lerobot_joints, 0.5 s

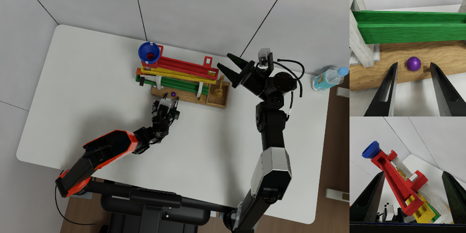R joints 9 117 -104 -15 55 32, 492 -125 297, 44 90 -2, 73 -37 -57, 71. L joints -50 129 -53 -64 38 -8, 413 26 35, 96 -15 -25, -15 -99 1, 42. Camera 163 -35 1047, 17 3 -98, 21 -98 1
{"right_j1.pos": 9.4, "right_j2.pos": 117.1, "right_j3.pos": -104.0, "right_j4.pos": -14.8, "right_j5.pos": 55.4, "right_j6.pos": 32.1, "right_grip.pos": 76, "left_j1.pos": -49.9, "left_j2.pos": 128.9, "left_j3.pos": -52.6, "left_j4.pos": -64.0, "left_j5.pos": 38.1, "left_j6.pos": -8.3, "left_grip.pos": 45}

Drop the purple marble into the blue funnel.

{"right_j1.pos": 9.4, "right_j2.pos": 117.1, "right_j3.pos": -104.0, "right_j4.pos": -14.8, "right_j5.pos": 55.4, "right_j6.pos": 32.1, "right_grip.pos": 77, "left_j1.pos": -48.8, "left_j2.pos": 130.4, "left_j3.pos": -55.5, "left_j4.pos": -62.5, "left_j5.pos": 37.1, "left_j6.pos": -7.4, "left_grip.pos": 44}
